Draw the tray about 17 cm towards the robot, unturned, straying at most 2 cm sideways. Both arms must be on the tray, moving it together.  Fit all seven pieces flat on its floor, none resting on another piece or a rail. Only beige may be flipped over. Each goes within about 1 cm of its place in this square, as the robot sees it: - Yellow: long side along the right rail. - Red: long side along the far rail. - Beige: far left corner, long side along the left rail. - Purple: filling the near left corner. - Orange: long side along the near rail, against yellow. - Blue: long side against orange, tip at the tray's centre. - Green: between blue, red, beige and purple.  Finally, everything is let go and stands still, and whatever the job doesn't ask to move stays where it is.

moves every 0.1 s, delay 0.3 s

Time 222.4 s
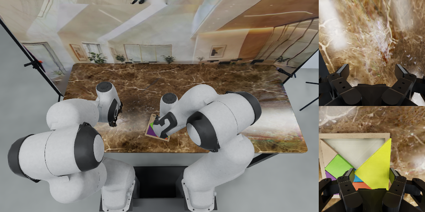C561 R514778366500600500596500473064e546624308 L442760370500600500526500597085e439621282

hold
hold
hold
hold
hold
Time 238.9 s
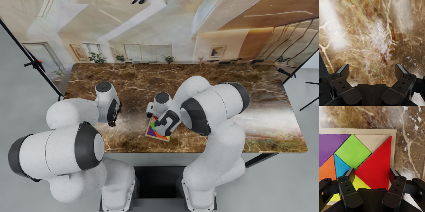C561 R507784376502600506525494597064e543630321 L441760370500600500526500597085e439621282

R499500498
R500501499497500501490
R500501500496500501490
R500501501496500501490
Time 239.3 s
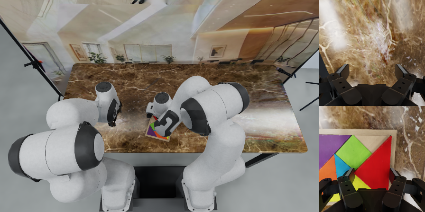C561 R507784375502600505525494597064e543630321 L441760370500600500526500597085e439621282

R499502501497500501490
R499502499
hold
hold
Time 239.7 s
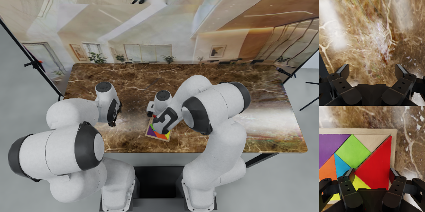C561 R507785375501600501525499597064e544630322 L441760370500600500526500597085e439621282

hold
hold
hold
R499500500499500500514
R499500500499500500514
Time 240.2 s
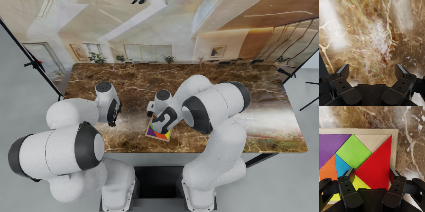C561 R507785375501600500525500597064e544630322 L441760370500600500526500597085e439621282

R500500500500500500514
R500500500500500500508
R501497500
R500495500
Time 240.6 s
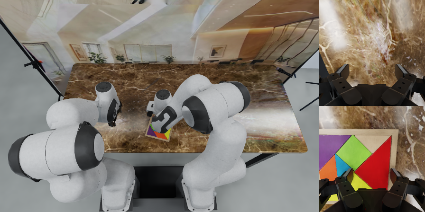C561 R507785375500600499525501597073e545630323 L441760370500600500526500597085e439621282

R500486500
R500480499
R501469499500500500508
R501463498500500500508
